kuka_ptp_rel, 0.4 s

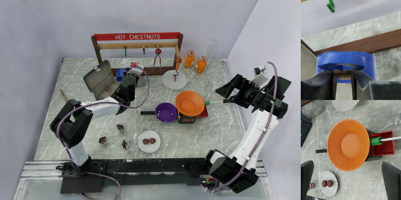R joints -37 61 74 -62 -44 0, 247 -340 308, 80 28 -54, -6 -85 -52, 88. L joints -39 100 56 36 -38 14, 448 93 206, 100 0 -9, -3 -95 -31, 16. Camera -175 17 953, 52 -4 -85, -2 -100 3

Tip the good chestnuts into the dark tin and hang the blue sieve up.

R: GRIP(88.4)
L: PTP_REL {A1 -0.57, A2 8.58, A3 19.14, A4 -19.93, A5 -1.44, A6 -13.89}
L: GRIP(0.0)
